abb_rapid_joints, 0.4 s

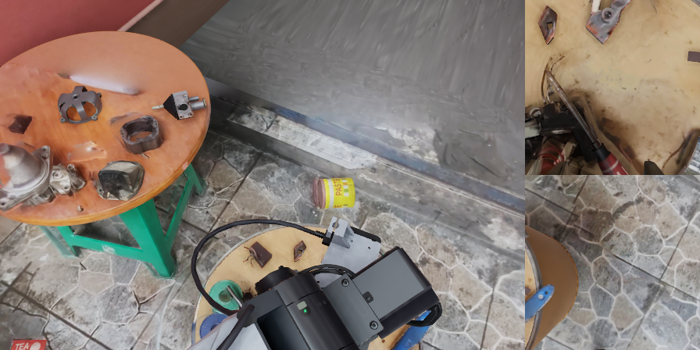R joints -14 77 97 -84 -6 -12, 274 -360 292, 45 0 -90, -1 -100 0, 98. L joints -62 111 104 -60 -18 -35, 258 -69 173, 44 -18 -88, -39 -92 -1, 31. Camera 100 18 705, 55 -1 -83, -2 -100 0
T_ROB_R: MoveAbsJ [-13.7,77.2,96.8,-83.7,-5.9,-12.0], vmax, fine, tool0;
T_ROB_R: g_MoveTo 98.2;
T_ROB_L: MoveAbsJ [-62.4,111.0,104.2,-60.4,-18.0,-35.5], vmax, fine, tool0;
T_ROB_L: g_MoveTo 31.5;

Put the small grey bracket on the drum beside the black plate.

T_ROB_L: MoveAbsJ [-62.5,110.8,103.6,-59.9,-18.1,-35.8], vmax, fine, tool0;
T_ROB_L: g_MoveTo 32.4;
